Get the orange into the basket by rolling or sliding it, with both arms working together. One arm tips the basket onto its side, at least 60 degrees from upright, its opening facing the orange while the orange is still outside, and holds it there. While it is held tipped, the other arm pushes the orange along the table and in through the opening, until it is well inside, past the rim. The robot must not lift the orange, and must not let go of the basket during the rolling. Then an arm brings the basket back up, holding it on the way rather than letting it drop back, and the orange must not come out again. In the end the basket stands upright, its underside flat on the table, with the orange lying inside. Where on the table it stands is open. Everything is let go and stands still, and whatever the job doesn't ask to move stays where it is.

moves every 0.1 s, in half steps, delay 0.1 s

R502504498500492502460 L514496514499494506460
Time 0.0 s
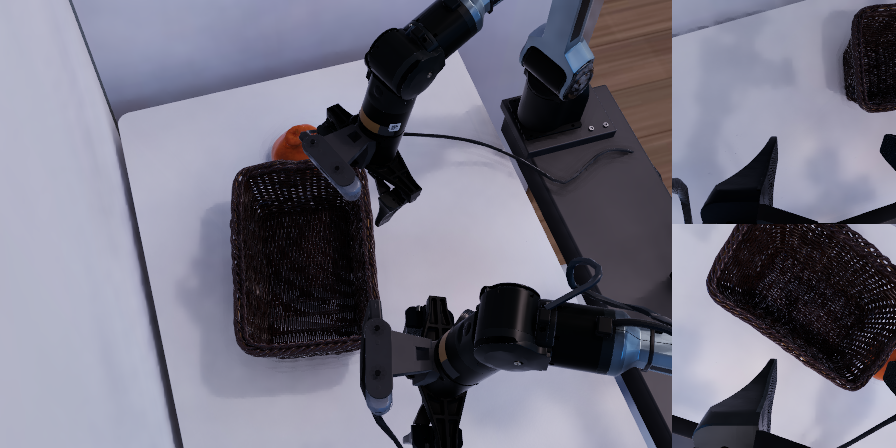C560 R507733396482597486437499578100 L519725327468594507500492600100

R502510496499482504460 L529494528499486510460
R505514495499470506474 L545488544500478518474
R505514493499462510494 L553478557501474526493
R503508492499468510500 L542476546501478524500
R501506492496468512500 L542476546501476526500
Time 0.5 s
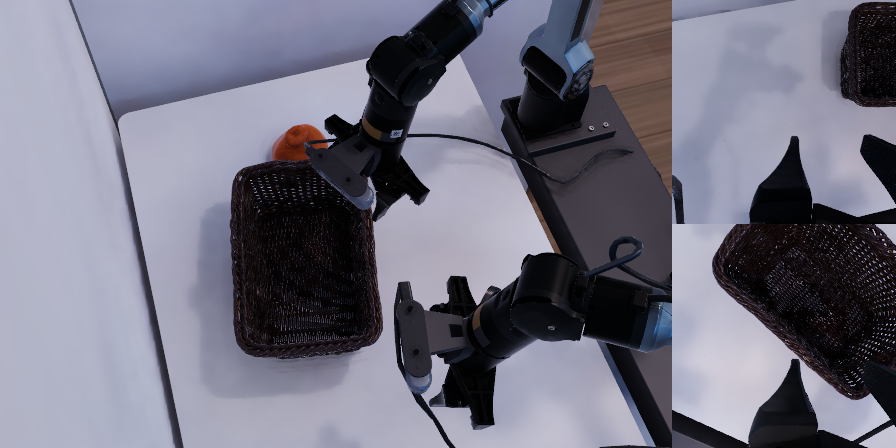C560 R508737395483597484426498567060 L527725334461592502489493599061

R501504492496464514500 L548478547502474529500
R501500494496470512500 L543480540503478525500
R501502494496468512500 L545480542505478527500
R501504494496466512500 L551480545504478529500
R501502496496470512500 L543484538505480525500
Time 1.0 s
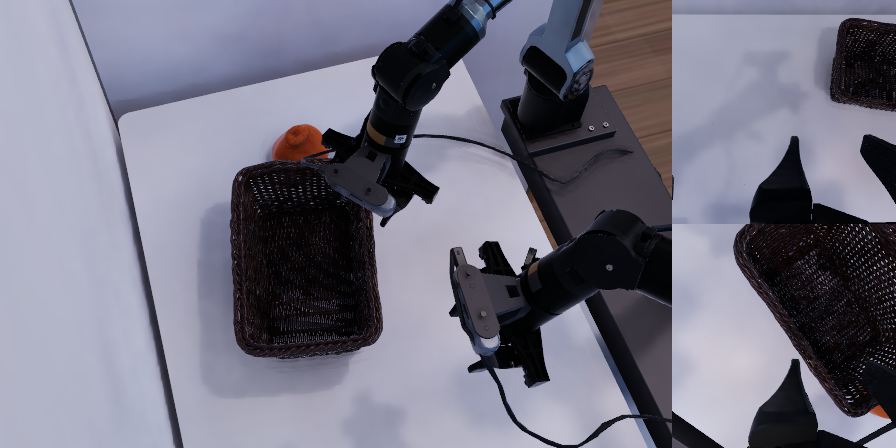C560 R510741394483596480413495549060 L537723343448585495476491597061

R501502496496472512500 L544486532505480525500
R501500496496474512500 L543486528503480523500
R501500496496474512500 L545486526501482522500
R499496496497480510500 L532488516502484516500
R499500494496474512500 L518490504501490510500
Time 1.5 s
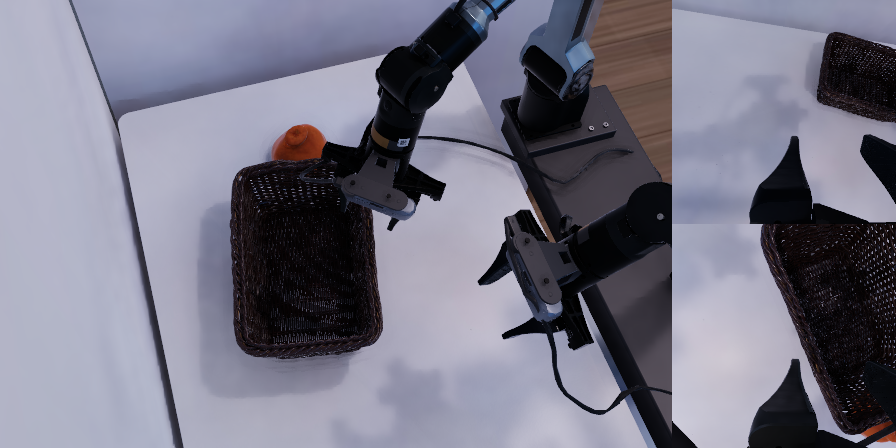C560 R511744393483596476405491531060 L546721351437577491467484593061

R501506494496466514500 L506492497499494506500
R503510494496460516500 L503494494
R503508494496462514500 L503494494
R501502494496468514500 L503494494
R501502494496472514500 L503496494
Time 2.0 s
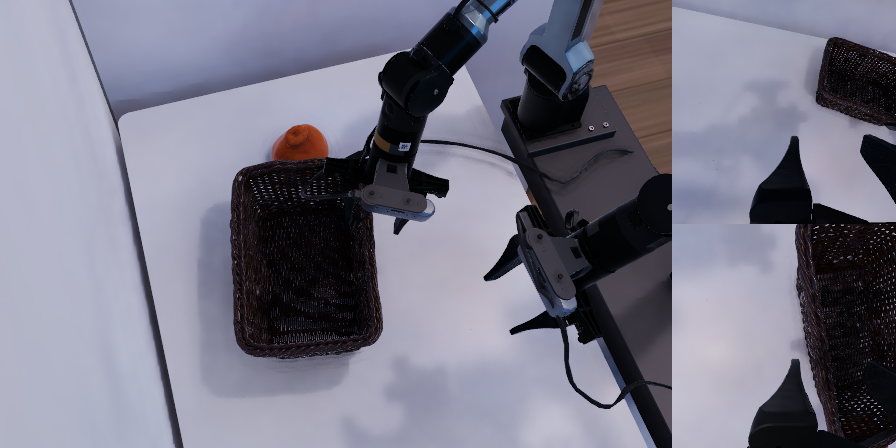C560 R513747392484594471401486509060 L547721352435575489464482592061

R501502494498472514500 L502496496
R501504494498472512500 L502496496
R499498496497478510500 L502496498
R498496498497488508500
R496494499498496504500
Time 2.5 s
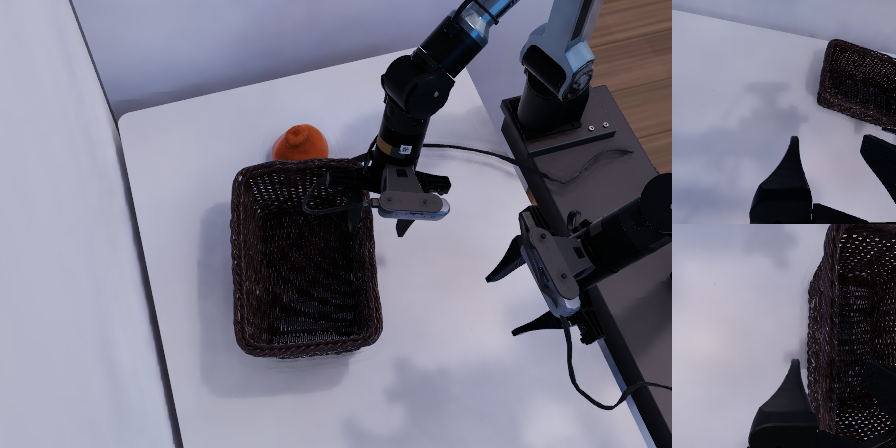C560 R514749391485593467402481491060 L547720351435575488464483592061

R496494501
R496492501
R494492501
R496494499
R496494499
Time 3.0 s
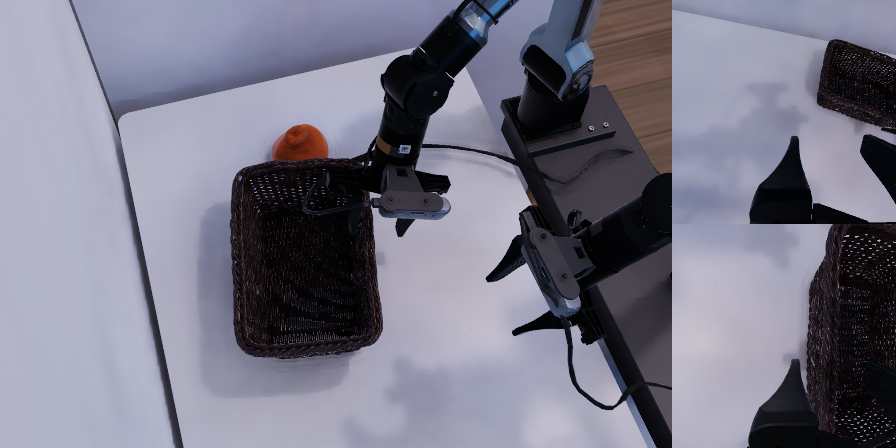C560 R514749392485593467402480490060 L547720351434575488464483592061

R498494500
R498496500
hold
hold
hold
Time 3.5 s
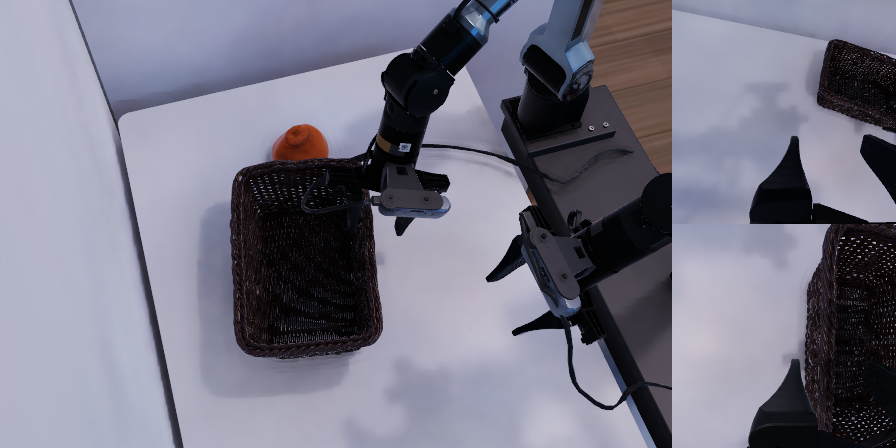C560 R514749392484593466403480490060 L547720351434575488464483592061

R493520493
R487536488
R484546486
R491542491
R497538494
R499536496
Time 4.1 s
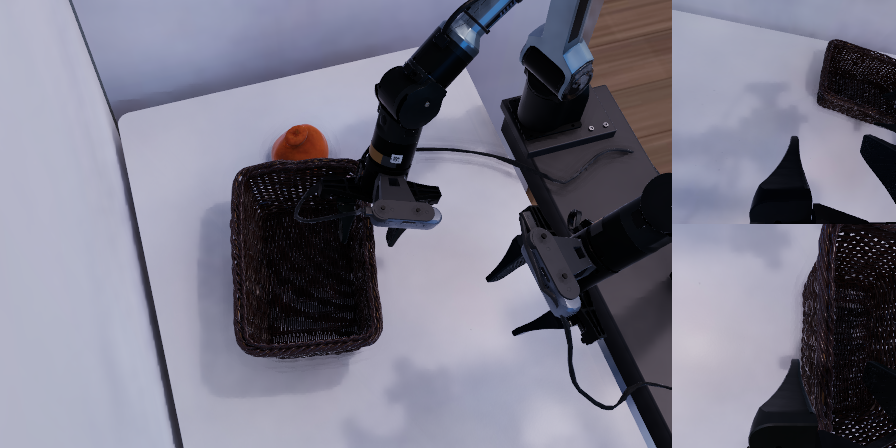C560 R511753389482592465403478491060 L547720351434575488464483592061

R499538496
R501536496
R500534498
R502532498
R502532498
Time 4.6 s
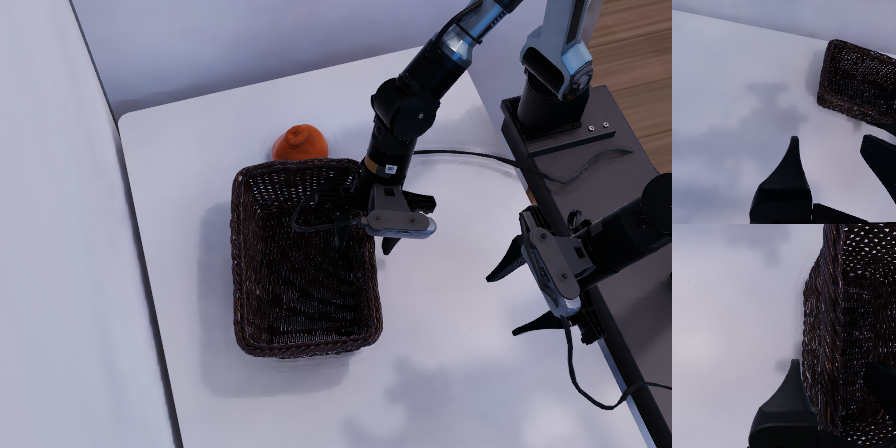C560 R510757389482592465403478491060 L547720351434575488464483592061

R502530498
R504524499
R504518501
R506516501
R506514501
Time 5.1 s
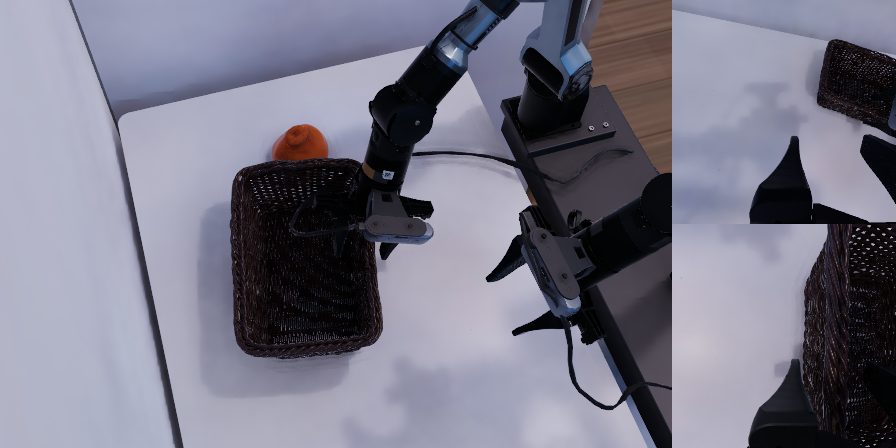C560 R509760388482592465403478491060 L547720351434575488464483592061

R506514501
R506514501
R506512501
R506508501
R504504501
hold
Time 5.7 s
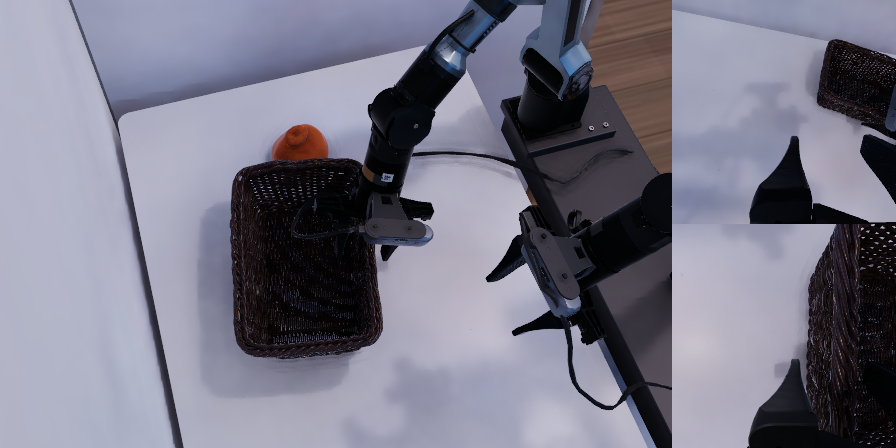C560 R509761389483593466403479491060 L547720351434575488464483592061

hold
hold
R500500500500500502460
R500500500500500502460
R500500500500500500460
R500498498500500500474
